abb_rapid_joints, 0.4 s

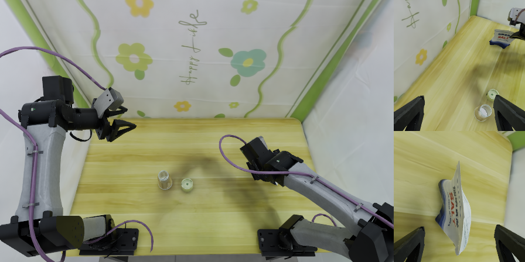R joints 37 67 46 -51 35 10, 243 -246 154, 55 -30 -78, 22 -85 48, 67. L joints 10 75 89 -75 54 54, 279 220 362, 42 -74 -52, -86 -50 2, 66. Camera -128 24 908, 56 -2 -83, 0 -100 2
T_ROB_R: MoveAbsJ [37.3,67.0,46.4,-51.4,34.6,10.1], vmax, fine, tool0;
T_ROB_R: g_MoveTo 66.8;
T_ROB_L: MoveAbsJ [10.0,74.9,88.7,-74.7,53.8,53.9], vmax, fine, tool0;
T_ROB_L: g_MoveTo 66.1;

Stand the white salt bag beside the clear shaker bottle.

T_ROB_R: MoveAbsJ [33.6,67.8,40.5,-42.6,33.3,6.2], vmax, fine, tool0;
T_ROB_R: g_MoveTo 68.1;
T_ROB_L: g_MoveTo 66.4;
